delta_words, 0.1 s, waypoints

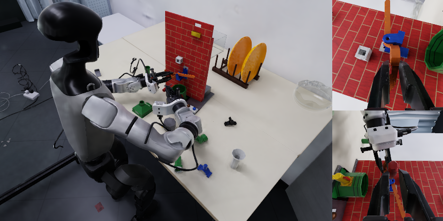R 5 547 644, -36 0 93, 0 -100 0, 12. L 22 562 754, 97 -21 13, 23 96 -18, 12. Camera 683, 0 72 70, 100 0 0

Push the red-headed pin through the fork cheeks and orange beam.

R left 1 up 5 away 20 tipaway 0 close 12 L left 1 up 1 away 1 tipaway 0 close 12
